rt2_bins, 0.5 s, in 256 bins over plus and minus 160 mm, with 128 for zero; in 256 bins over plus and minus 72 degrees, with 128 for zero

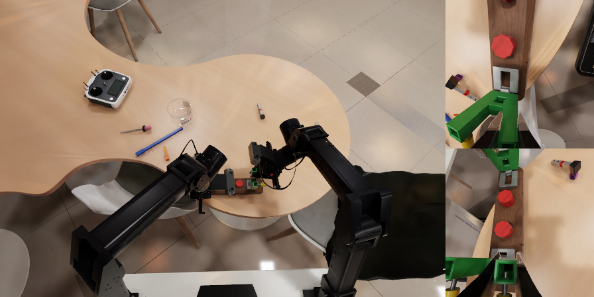R 366 -102 109, -16 72 -68, 97 -2 -24, 16. L 325 70 115, 23 0 -97, -97 0 -23, 16. Camera 48 6 877, 48 -1 -88, -3 -100 -1

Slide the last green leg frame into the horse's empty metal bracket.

0 128 128 128 128 128 128 252 128 125 128 129 128 128 252
